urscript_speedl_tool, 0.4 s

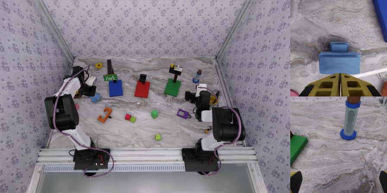R 328 886 549, 9 45 89, 100 -4 -8, 93. L -347 882 537, 9 96 26, 97 -3 -23, 0. Camera 957, -1 86 50, 100 1 0

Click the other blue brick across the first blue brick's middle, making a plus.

speedl(in_tool([0.000, 0.000, 0.000, 0.00, 0.00, 0.00]), a=5) # right
rq_move(0) # right
speedl(in_tool([-0.020, -0.020, 0.013, 0.07, -0.05, -0.01]), a=5) # left
rq_move(255) # left
